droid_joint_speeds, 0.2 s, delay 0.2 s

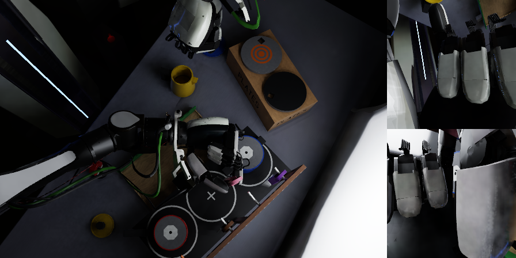R joints -26 -95 69 -122 -38 -40, 562 25 182, 71 -35 -61, -43 -90 1, 15, tips 45 91 67, 47 51 72, 22 74 7, 36 73 -8, 46 74 -26. L joints -19 -38 61 147 -93 -32, 330 271 202, -42 31 -85, -2 -94 -33, 35, tips 47 -99 66, 47 -37 70, 24 -71 8, 36 -69 -6, 50 -67 -21. Camera 542 -80 833, -16 23 -96, 82 58 0

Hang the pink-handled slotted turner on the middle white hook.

[0.02, -0.01, 0.09, -0.02, 0.07, 0.04, 1.00, 0.000, 0.000, 0.000, 0.000, 0.000, 0.000, 0.000, 0.000, 0.000, 0.000, 0.000, 0.000, 0.000, 0.000, 0.000, 0.00, 0.00, 0.00, 0.00, 0.00, 0.00, 0.58, 0.000, 0.000, 0.000, 0.000, 0.000, 0.000, 0.000, 0.000, 0.000, 0.000, 0.000, 0.000, 0.000, 0.000, 0.000]
